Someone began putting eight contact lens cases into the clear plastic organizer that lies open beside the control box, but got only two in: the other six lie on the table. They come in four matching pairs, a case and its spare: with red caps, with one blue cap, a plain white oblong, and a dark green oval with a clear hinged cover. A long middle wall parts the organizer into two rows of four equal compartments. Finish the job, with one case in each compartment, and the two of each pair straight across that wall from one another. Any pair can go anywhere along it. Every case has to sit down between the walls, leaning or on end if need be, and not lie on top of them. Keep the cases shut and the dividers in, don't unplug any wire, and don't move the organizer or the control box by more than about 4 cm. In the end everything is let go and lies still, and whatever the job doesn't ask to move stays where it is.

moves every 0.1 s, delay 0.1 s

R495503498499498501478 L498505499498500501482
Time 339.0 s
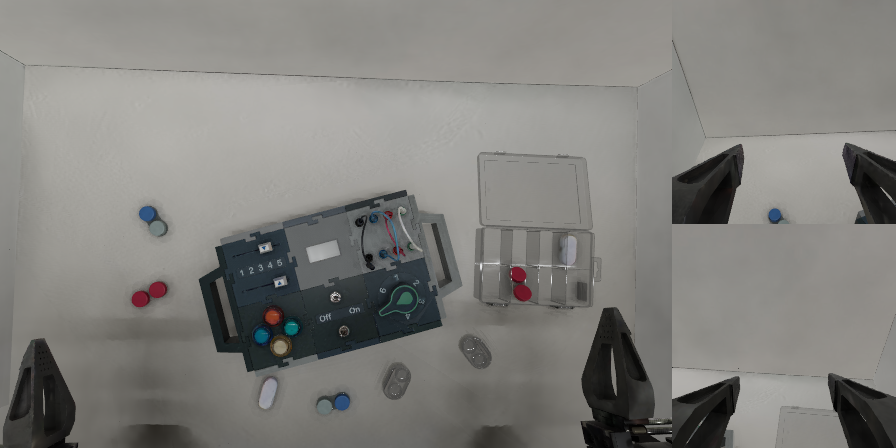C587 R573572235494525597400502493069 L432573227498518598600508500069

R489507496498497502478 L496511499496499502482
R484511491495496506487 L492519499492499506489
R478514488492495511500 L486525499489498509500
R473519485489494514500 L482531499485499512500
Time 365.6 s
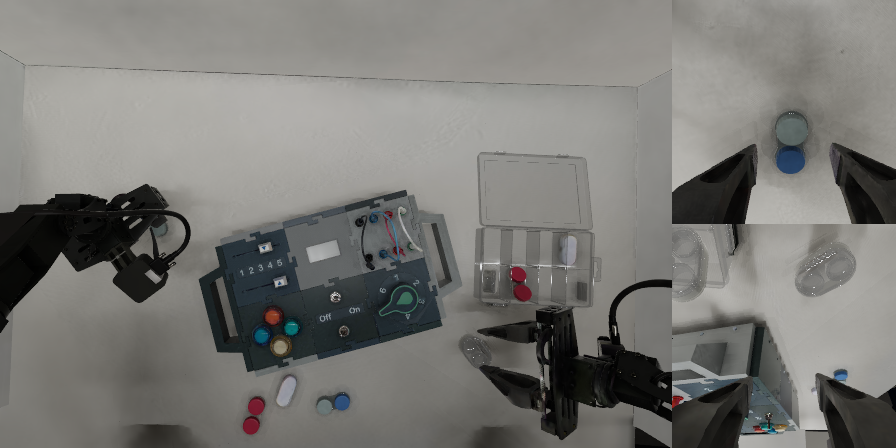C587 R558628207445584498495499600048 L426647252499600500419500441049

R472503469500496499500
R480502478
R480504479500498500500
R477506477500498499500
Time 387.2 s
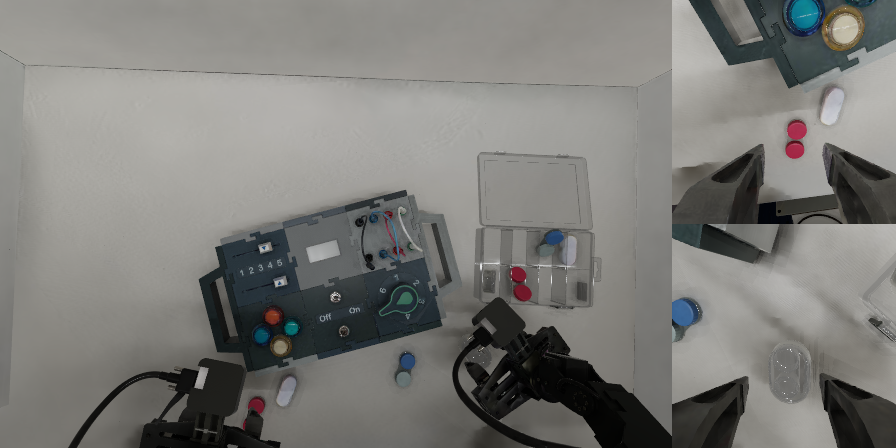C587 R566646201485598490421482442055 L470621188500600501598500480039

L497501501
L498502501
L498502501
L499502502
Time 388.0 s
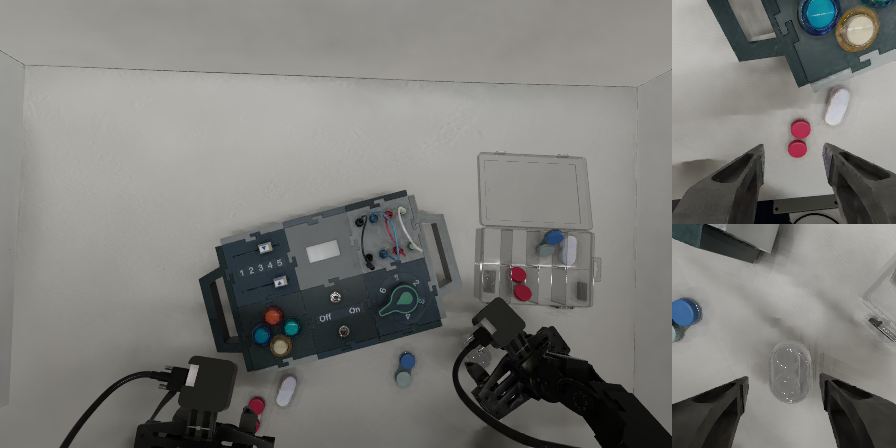C587 R566646201485598490421482442055 L468621188499600500599501484039

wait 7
L494497501501492499500
L487496502501484499500
L482495502500478500500
L479497501499477501500
L479498499499478501500
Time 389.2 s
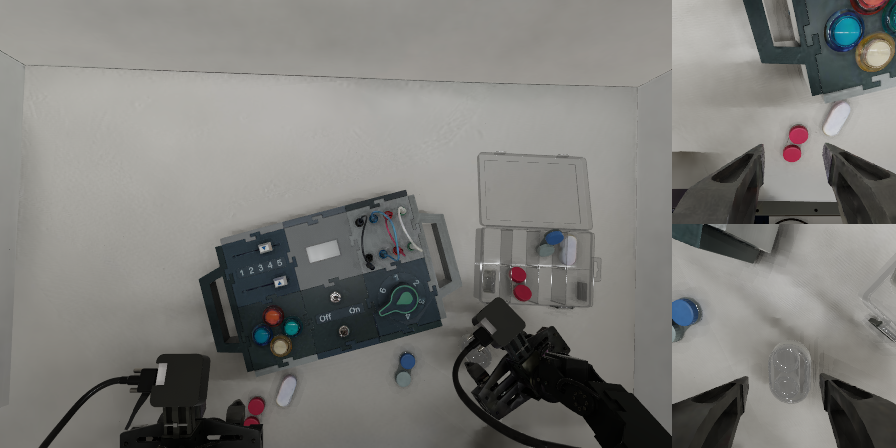C587 R566646201485598490421482442055 L465620190500600501600500504039

L479499499499478500500
L479499499499478500500
L478499499499478501500
L479499498499478501500
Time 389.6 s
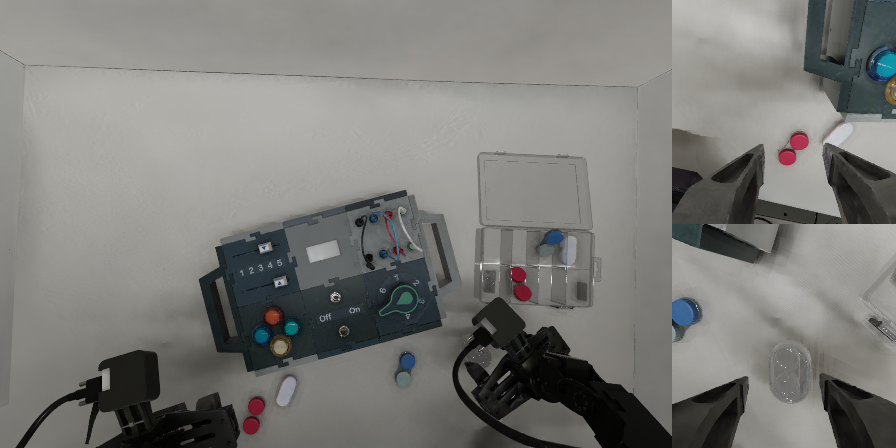C587 R566646201485598490421482442055 L459618192500600501595499531039

L479499499499478501500
L479500499499478500500
L479501499499478501500
L479501500499478501500
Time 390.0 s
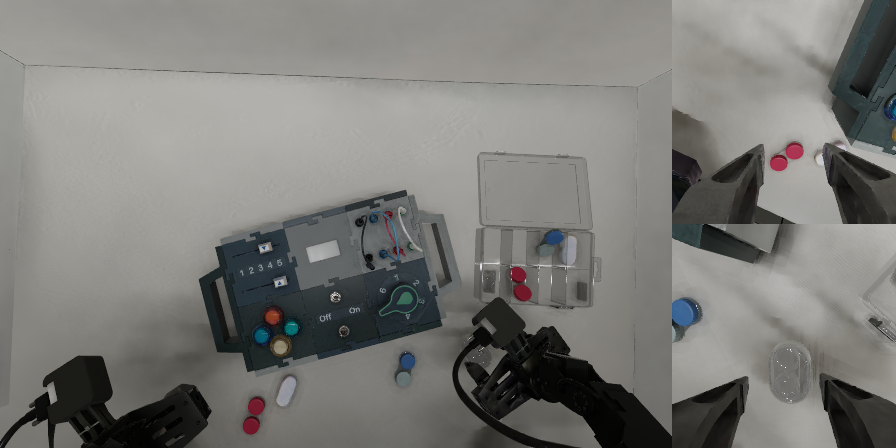C587 R566646201485598490421482442055 L453617193500600502582499557039

L480501500499478501500
L480501499499478500500
L479501499499478500500
L480501500499478500500
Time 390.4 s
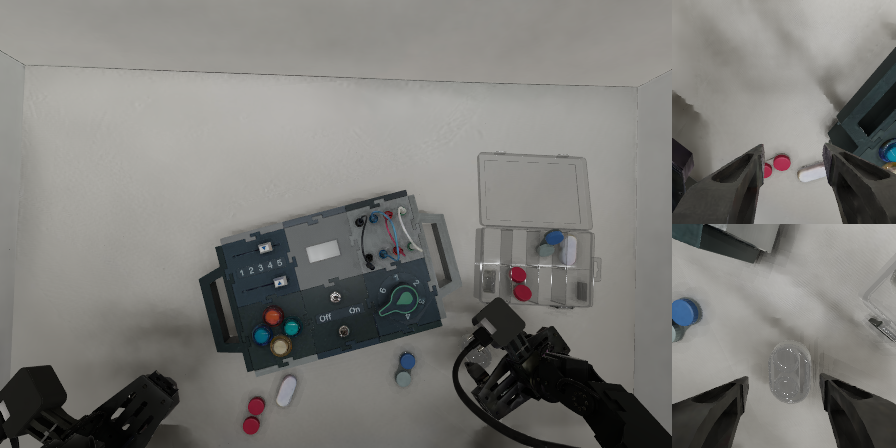C587 R566646201485598490421482442055 L447617195500600502563498577039

L480502500498477500500
L481502500498478500500
L481503500498478500500
L482503502499478501500
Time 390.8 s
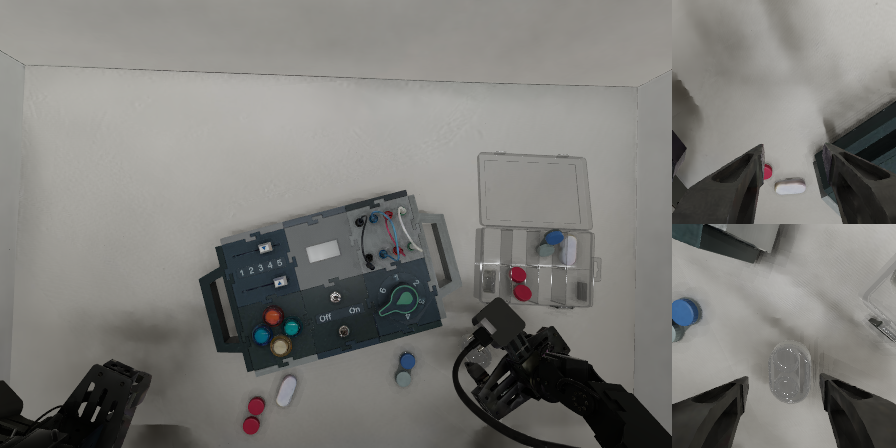C587 R566646201485598490421482442055 L440617197500600502539498592039

L482503503499477500500
L483503504499478500500
L483503505499478500500
L483503506499478500500
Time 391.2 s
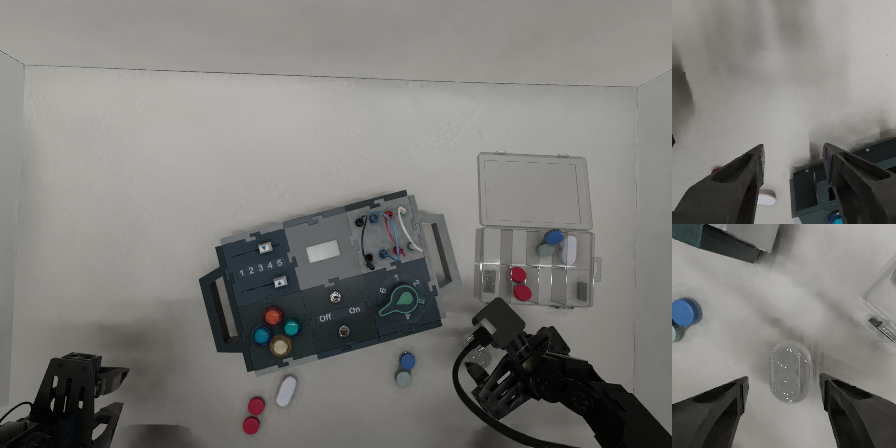C587 R566646201485598490421482442055 L434617198500600501512499599039

L483503507500478500500
L483504507500478500500
L483505507499478500500
L484506506499478500500
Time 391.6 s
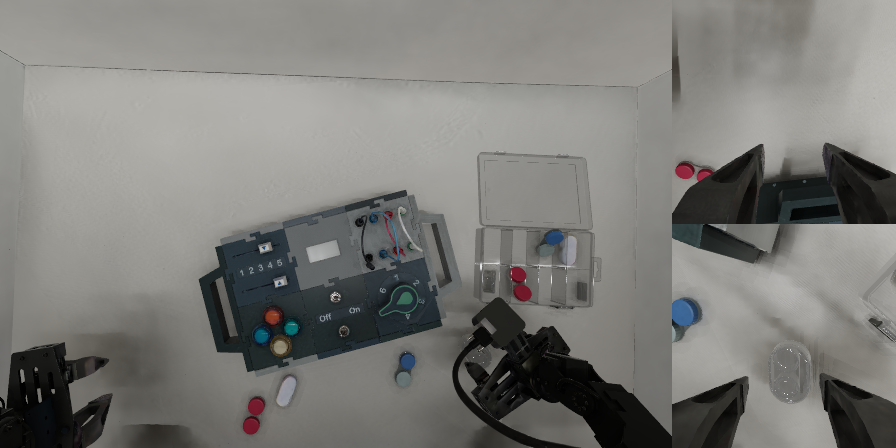C587 R566646201485598490421482442055 L429618201500600501484499599039

L484506507500478500500
L485506507500478500500
L485507507499478500500
L486507508500478500500
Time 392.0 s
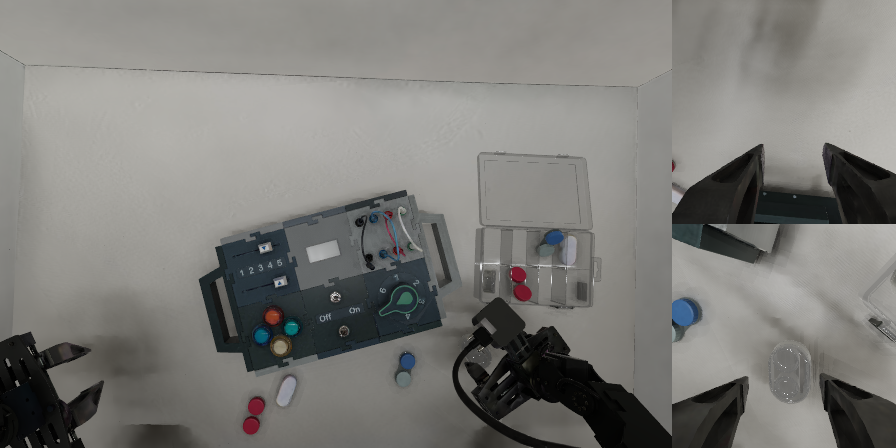C587 R566646201485598490421482442055 L423620204499600501457499590039

L486508508500478500500
L486508509500478500500
L487510508499478500500
L487510508499478500500
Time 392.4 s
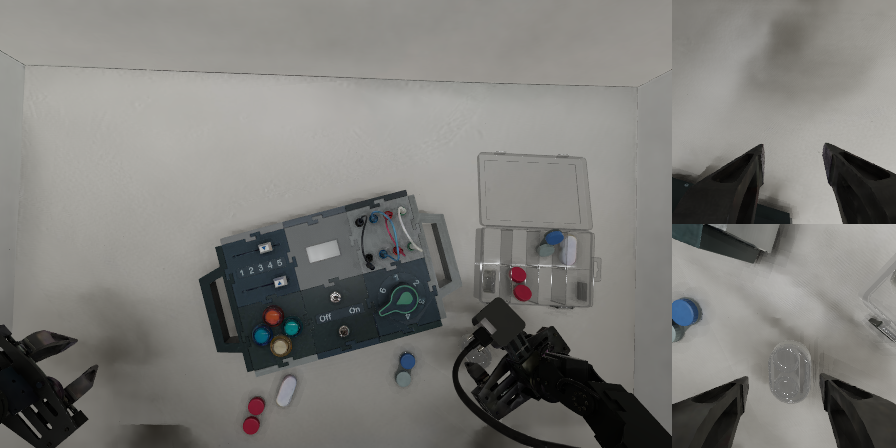C587 R566646201485598490421482442055 L418623208499600501433499574039

L488510508499478500500
L488511508500478500500
L490510508500480500500
L493507506500487500500
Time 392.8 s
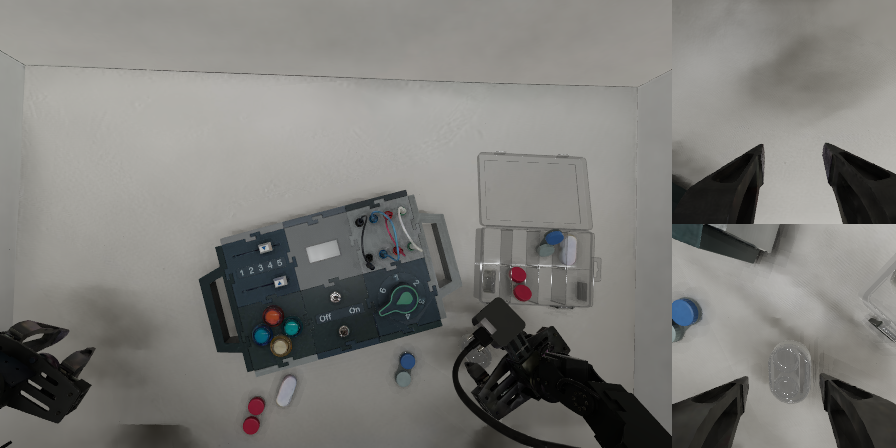C587 R566646201485598490421482442055 L414626211499600501415499553039

L495506504500489500500
L496506503499489500500
L496506503499489499500
L497504503500492499500
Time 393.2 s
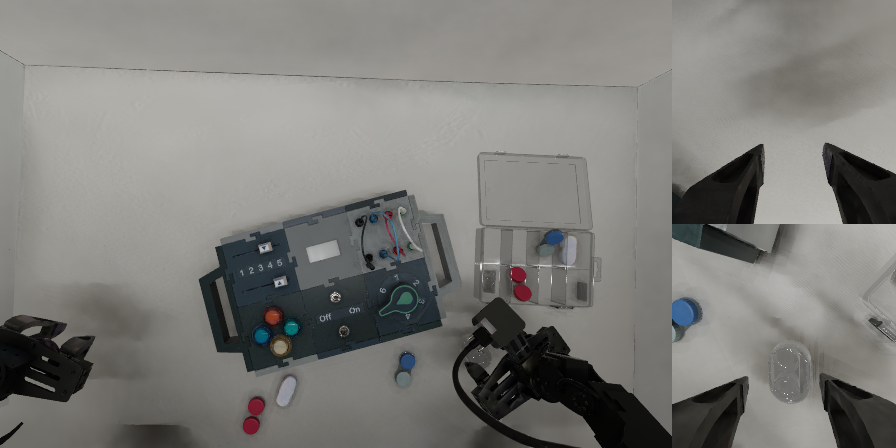C587 R566646201485598490421482442055 L412629214499600501408499539039

L496504503500492500500
L497505503500491500500
L498505502499492500500
L498503500499495500500
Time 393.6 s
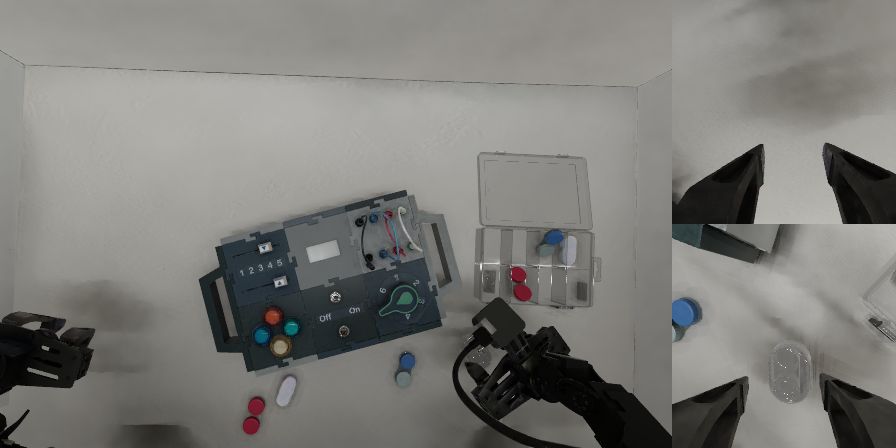C587 R566646201485598490421482442055 L410630215499600501404499529039

L499502499
L500500499
hold
L500500497
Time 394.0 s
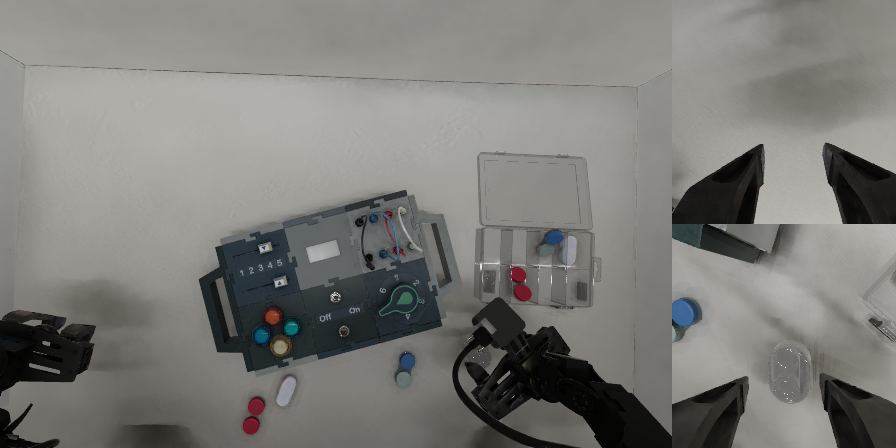C587 R566646201485598490421482442055 L410631216499600500403499526039

L500500498
L500500498
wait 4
R500509500
R500518500
R500522500
R501522500
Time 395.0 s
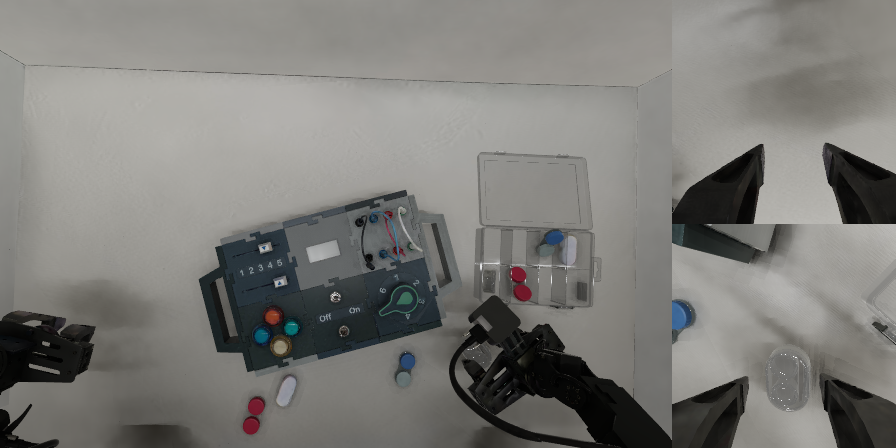C587 R566650201485598490421482442055 L410631216499600500403499526039

R501515499
R501507498
R501502498
hold
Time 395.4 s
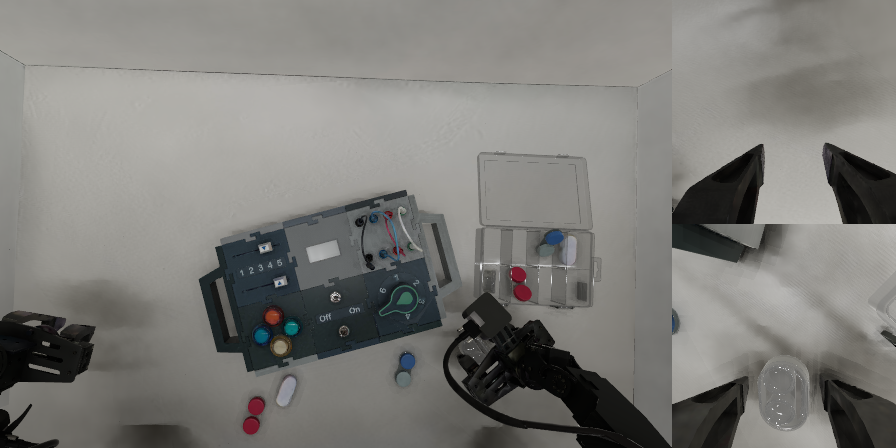C587 R566654202485598490421482442055 L410631216499600500403499526039

R501501497
hold
R500501498500500500472
R500500499500500500472
R501500499499500500484
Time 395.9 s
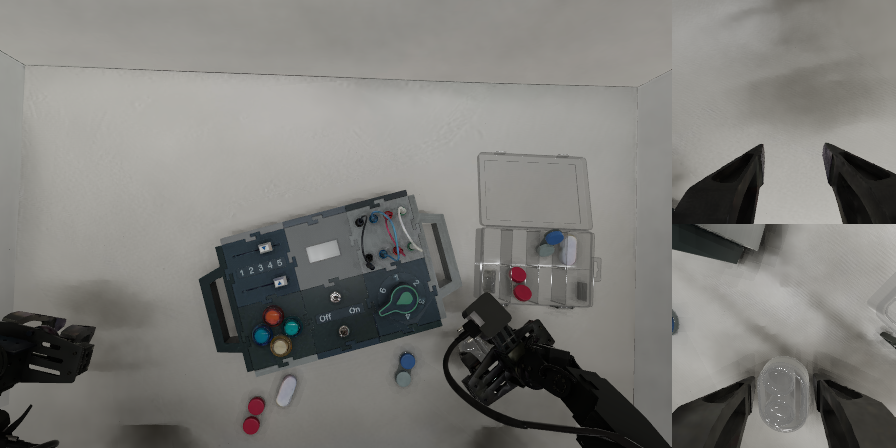C587 R566654202485598490421482441042 L410631215499600500403500526039

R500500499499500500488
R500500500500500499488
R500500499500500499488
R500494500500500500490
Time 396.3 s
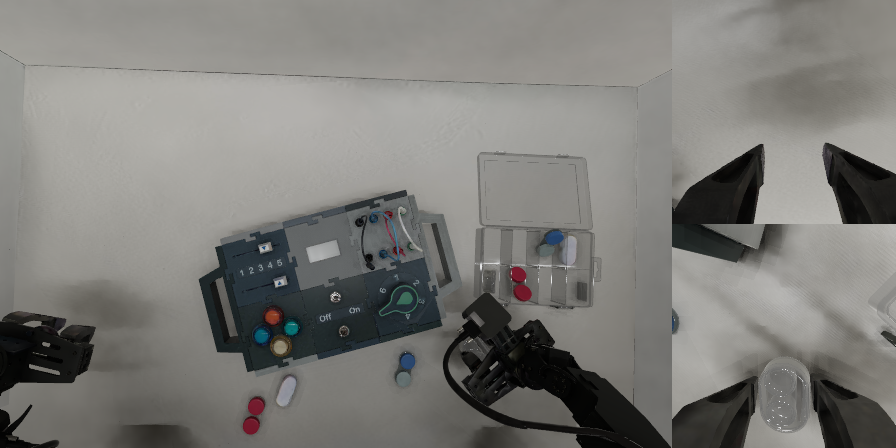C587 R566654201485598490421482441040 L410631215499600500403499526039

R499488500501499501490
R499481504503497505490
R498477507505494508490
R497475511506493511490
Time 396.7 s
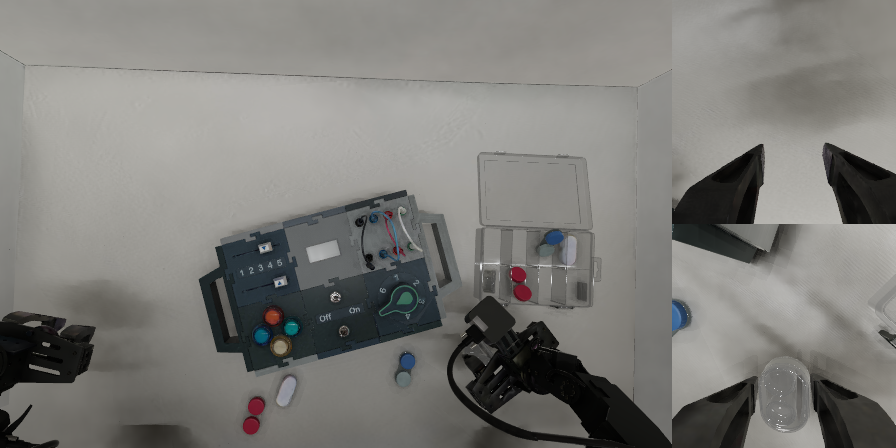C587 R566650202482598491424480438040 L410631215499600500403499526039

R497473513507492512490
R496473516507492514490
R496471522508491515490
R496470529510491516490
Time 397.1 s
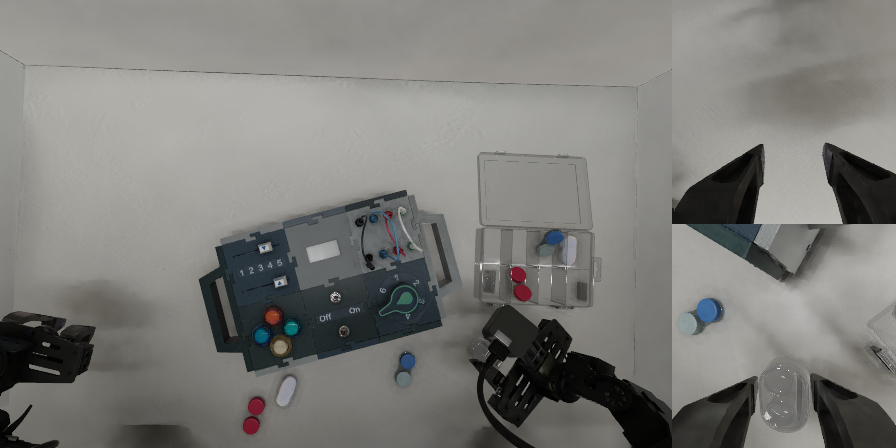C587 R565642204469595493436474428040 L410631215499600500403499526039

R496469532511490516490
R497470534511489517490
R497471536510489517490
R499474538510489518490
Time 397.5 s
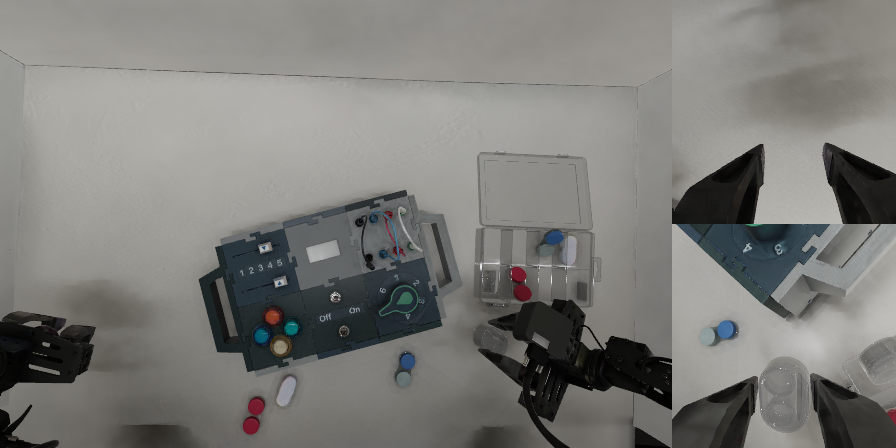C587 R563633213451587497453471416040 L410631215499600500403499526039

R499475539510489518490
R501478540510489518490
R501480540510488518490
R504485541510488518490
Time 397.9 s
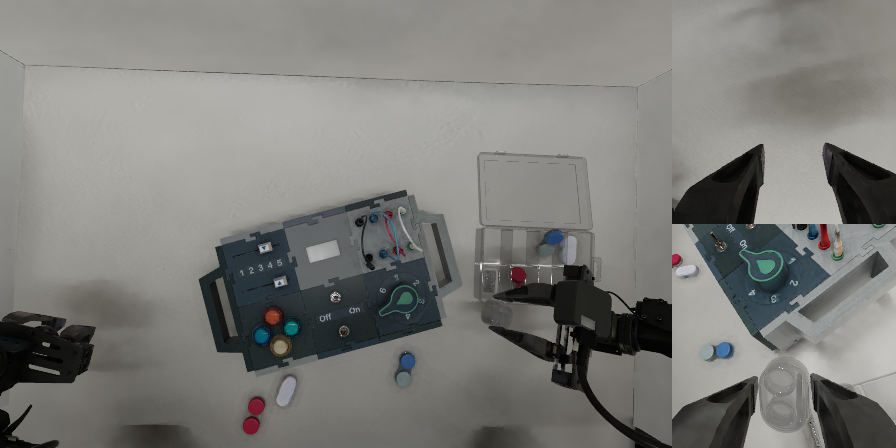C587 R563626224434575496473472408040 L410631215499600500403499526039

R506489541510488518490
R509495540510489518490
R511500536510490516490
R508499527508493511490
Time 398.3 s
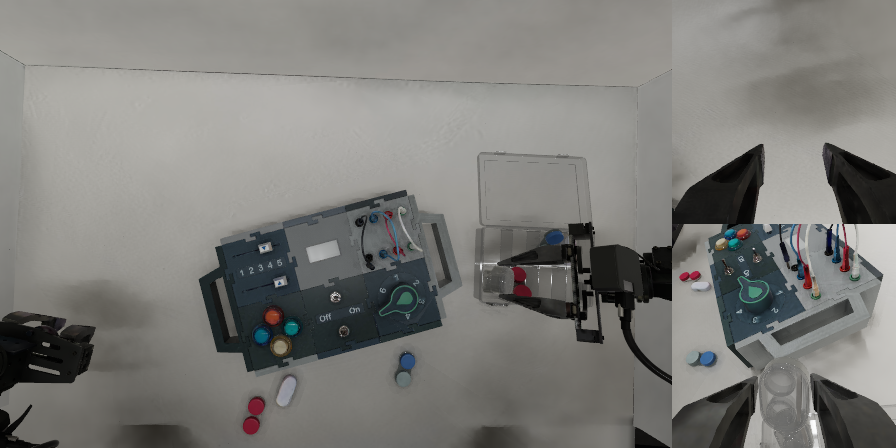C587 R564625236420560492494478403040 L410631215499600500403499526039

R508501521507494509490
R507502518506494509490
R508504516506495509490
R508502514505496507490
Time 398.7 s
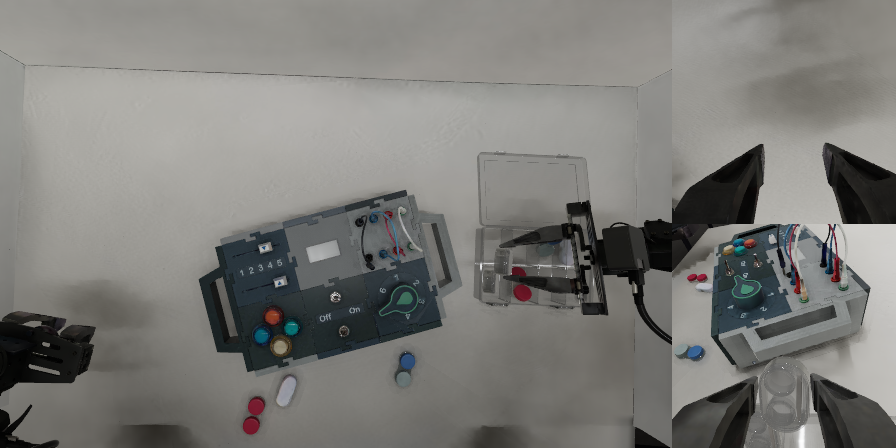C587 R567628241415551488504483401040 L410631215499600500403499526039

R506499512505497505490
R505498510504497504490
R505498510504497504490
R506498510505497505490
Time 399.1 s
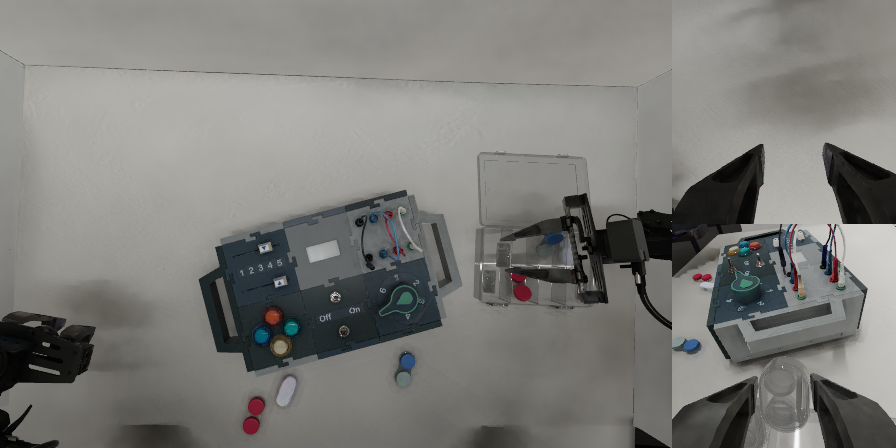C587 R568631243412545485510486401040 L410631215499600500403499526039

R506498509505497505490
R505498509504498504490
R504495508503500502490
R503494507503500501490
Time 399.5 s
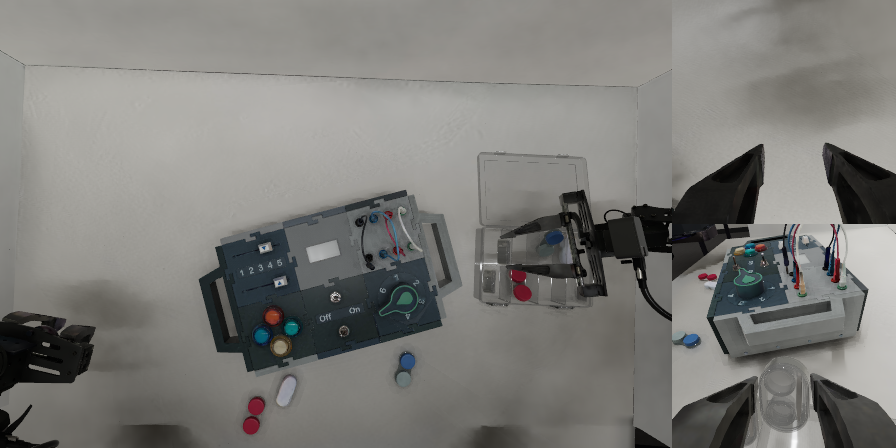C587 R569633244411541483514489402040 L410631215499600500403499526039

R502492506
R502492506
R502492506
R502492506
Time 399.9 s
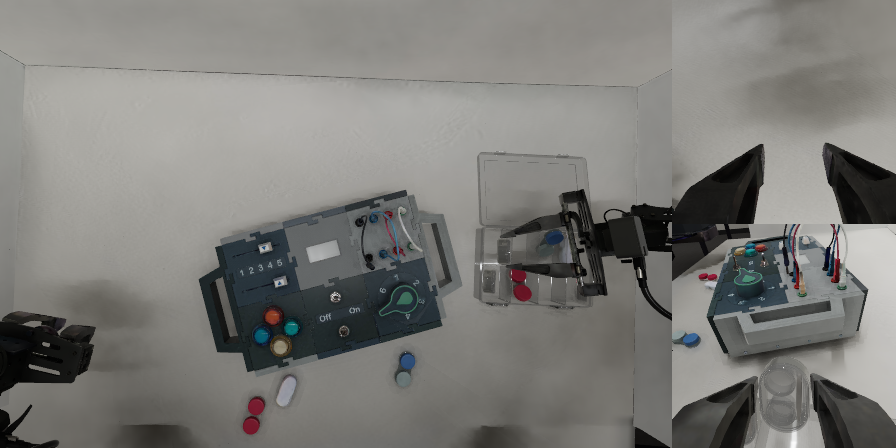C587 R569633245410541483514490402040 L410631215499600500403499526039

R502493505
R502495504
R501496502
R500496502
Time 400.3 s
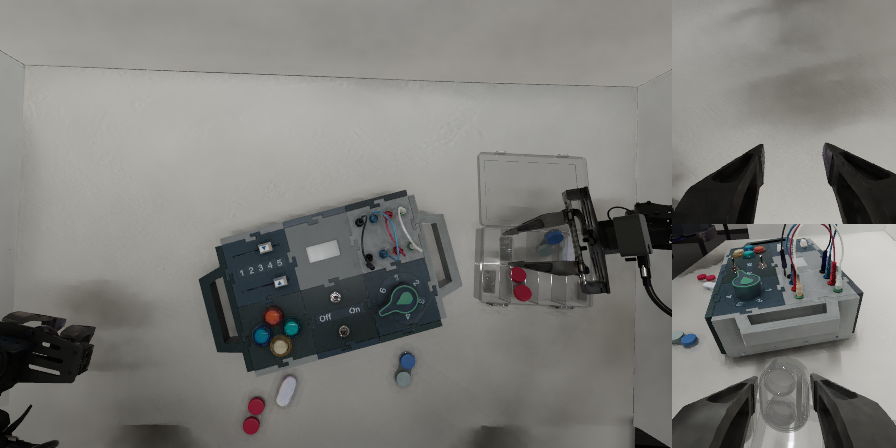C587 R570632246410541484514491401040 L410631215499600500403499526039

R500497501
hold
hold
hold
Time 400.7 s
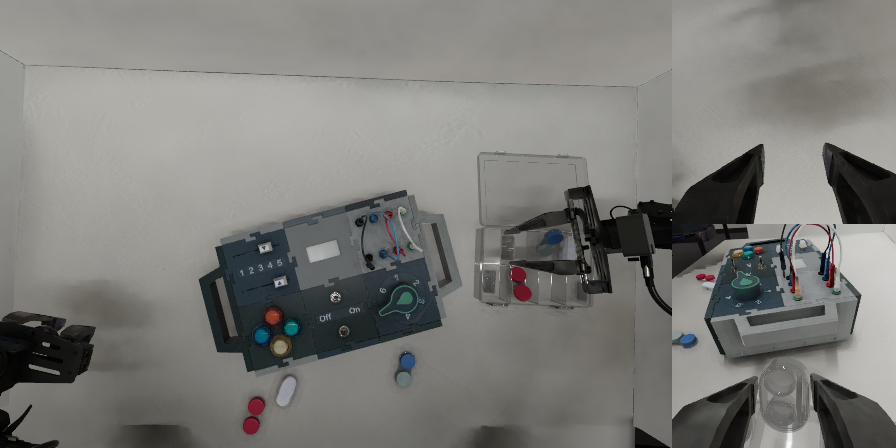C587 R570631246410541484514492401040 L410631215499600500403499526039

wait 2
R501507500
R501516500
R501523500
R501529499
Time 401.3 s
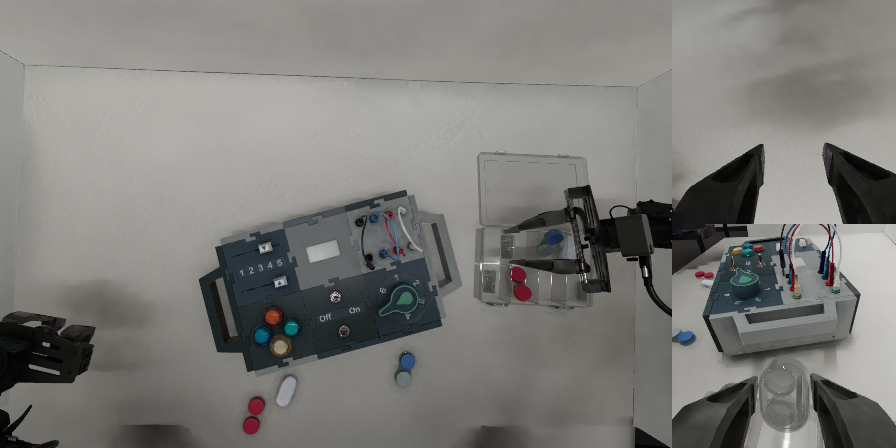C587 R570633246410541484514493401040 L410631215499600500403499526039

R501530498
R501529498
R500520498
R500513498
